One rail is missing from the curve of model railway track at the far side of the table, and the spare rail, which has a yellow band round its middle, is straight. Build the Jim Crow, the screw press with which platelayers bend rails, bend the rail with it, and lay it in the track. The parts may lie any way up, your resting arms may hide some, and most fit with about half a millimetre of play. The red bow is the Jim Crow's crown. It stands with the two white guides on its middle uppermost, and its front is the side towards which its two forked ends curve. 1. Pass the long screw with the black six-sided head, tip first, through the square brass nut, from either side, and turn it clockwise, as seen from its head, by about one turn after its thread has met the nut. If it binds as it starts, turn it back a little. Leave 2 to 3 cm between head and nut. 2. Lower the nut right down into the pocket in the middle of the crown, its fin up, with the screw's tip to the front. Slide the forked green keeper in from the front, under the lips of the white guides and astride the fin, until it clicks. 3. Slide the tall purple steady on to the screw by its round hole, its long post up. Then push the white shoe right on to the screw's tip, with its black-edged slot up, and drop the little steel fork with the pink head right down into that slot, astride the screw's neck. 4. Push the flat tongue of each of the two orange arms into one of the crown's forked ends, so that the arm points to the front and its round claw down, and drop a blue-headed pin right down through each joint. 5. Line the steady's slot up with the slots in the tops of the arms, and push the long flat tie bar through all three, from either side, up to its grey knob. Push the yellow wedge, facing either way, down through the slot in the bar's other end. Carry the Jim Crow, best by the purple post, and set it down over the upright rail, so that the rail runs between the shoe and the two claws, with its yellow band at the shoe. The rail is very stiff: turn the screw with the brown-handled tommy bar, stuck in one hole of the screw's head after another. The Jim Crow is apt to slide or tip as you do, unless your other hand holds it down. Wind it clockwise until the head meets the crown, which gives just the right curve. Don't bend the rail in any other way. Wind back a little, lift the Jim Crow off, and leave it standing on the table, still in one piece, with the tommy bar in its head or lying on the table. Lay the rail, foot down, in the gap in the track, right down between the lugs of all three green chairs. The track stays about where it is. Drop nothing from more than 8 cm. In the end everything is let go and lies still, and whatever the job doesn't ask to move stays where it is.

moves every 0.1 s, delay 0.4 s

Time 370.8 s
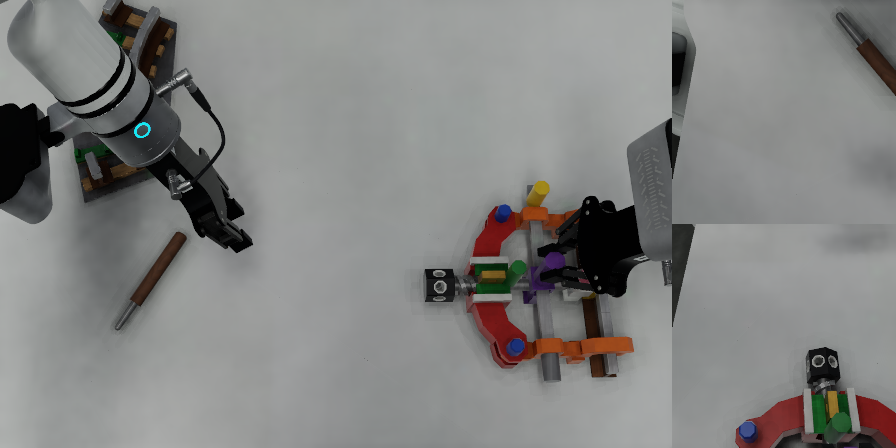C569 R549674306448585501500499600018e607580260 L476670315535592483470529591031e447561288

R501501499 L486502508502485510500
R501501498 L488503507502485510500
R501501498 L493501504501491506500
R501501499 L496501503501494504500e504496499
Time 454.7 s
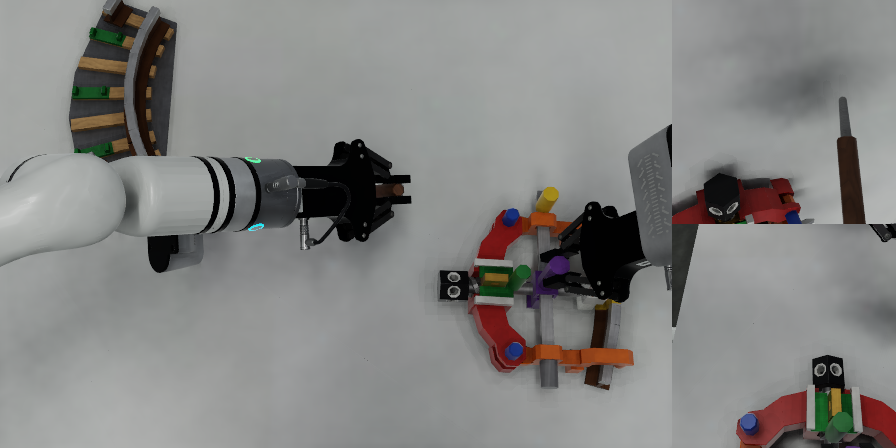C569 R550675305448586500499500600018e607580260 L516668323574561527499461592012e417593270

L488507498511512505490
L487507498511512506490
L487507498511512506490
L487506499512513506490
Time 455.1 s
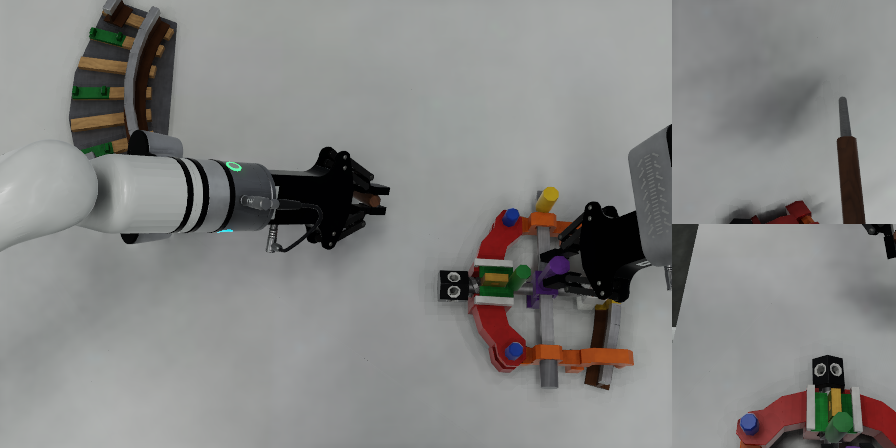C569 R550675305448586500499500600018e607580260 L511670322574563524517448584012e416595267

L486507500512512506490
L487507500511512506490
L486507499511512506490
L486506500511512506490
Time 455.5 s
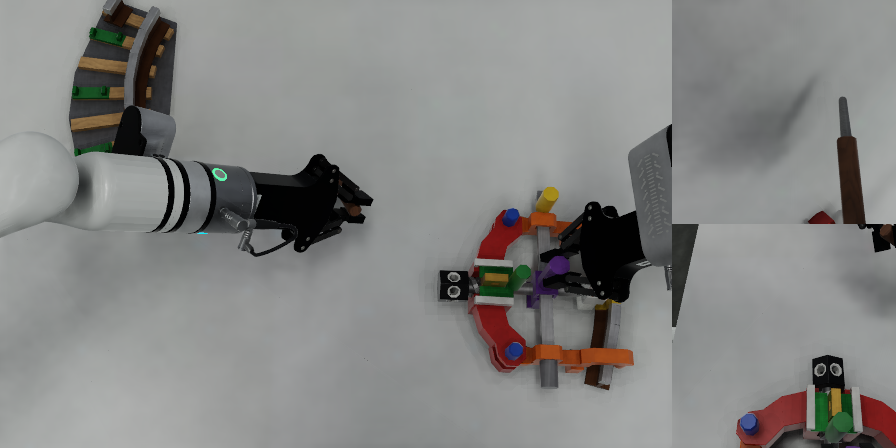C569 R550675305448586500499500600018e607580260 L506673321573565521540435565012e415596266

L486506500511512507490
L486506500511513507490
L487506499511514507490
L487506500510513507490
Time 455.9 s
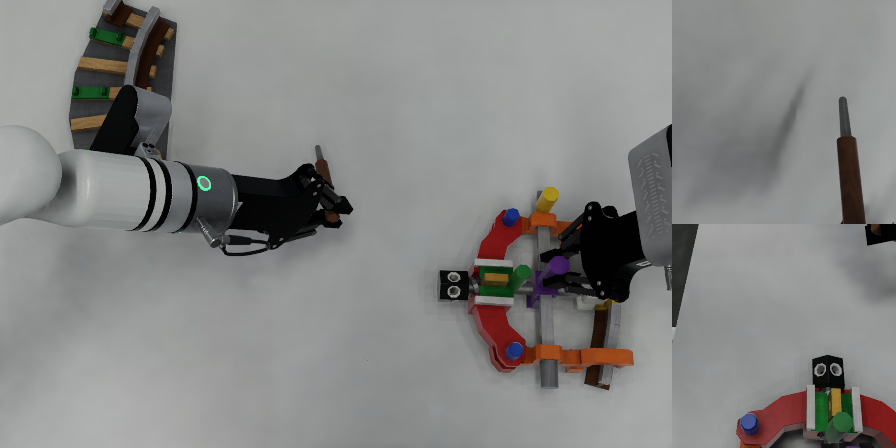C569 R550675305448586500499500600018e607580260 L501675321571568519556430544012e414597265

L487505500510513507490
L487506500510513507490
L487506500510513508490
L487506500510513508490
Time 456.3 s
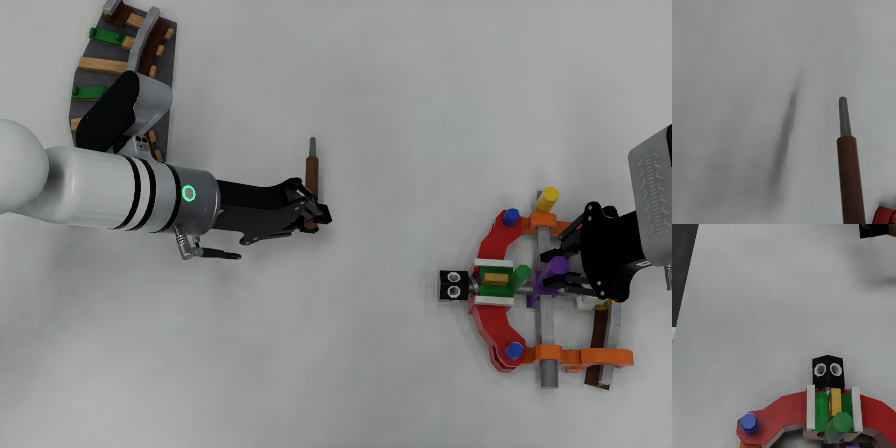C569 R550675305448586500499500600018e607580260 L496678320567572517570431519012e414596266

L487505500510514508490
L487506499509514508490
L488505500509515508490
L488505500509515508490
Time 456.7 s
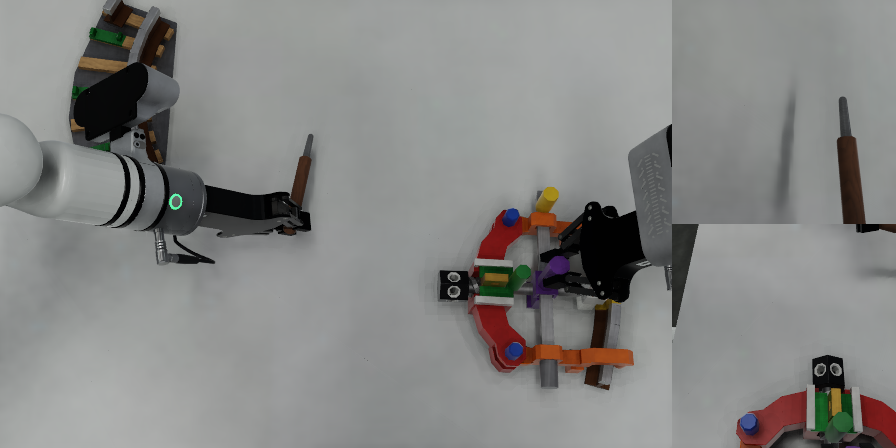C569 R550675305448586500499500600018e607580260 L491681320562577515578438495012e413594266

L487505500508514509490
L487505500508514509490
L488504501508515509490
L487505500507515509490
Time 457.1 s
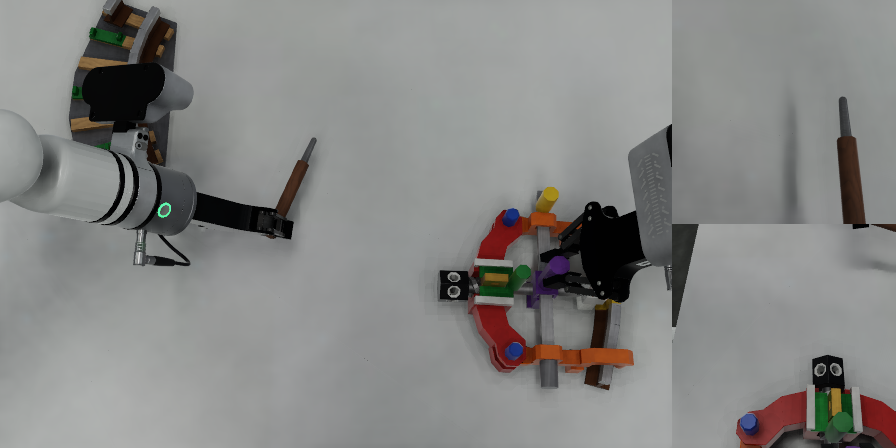C569 R550675305448586500499500600018e607580260 L486683319556582513581450469012e413592268

L488505500507516509490
L488505500506516509490
L488505500506515509490
L488505501506515509490
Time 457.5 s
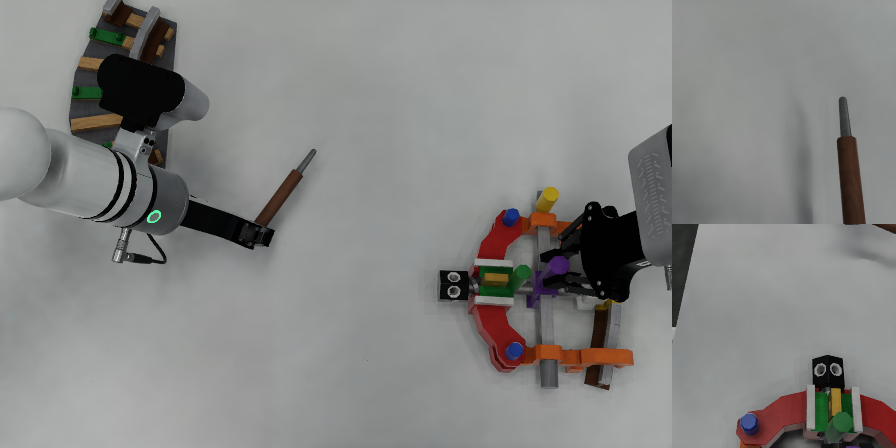C569 R550675305448586500499500600018e607580260 L481686319547587512577466447012e413590270

L488506500505516510490
L489506500504515510490
L492508500503512508490
L496509500502509505490
